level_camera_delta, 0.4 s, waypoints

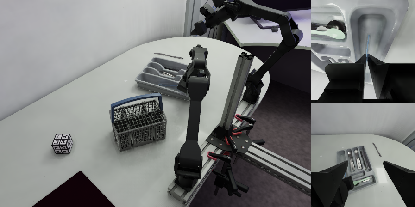R 213 474 1098, -59 65 48, 64 1 77, 86. L 146 721 960, -28 92 28, -40 15 -91, 2. Camera 788, 0 66 75, 100 0 0

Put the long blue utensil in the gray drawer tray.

R500500500 L502516501500500500498
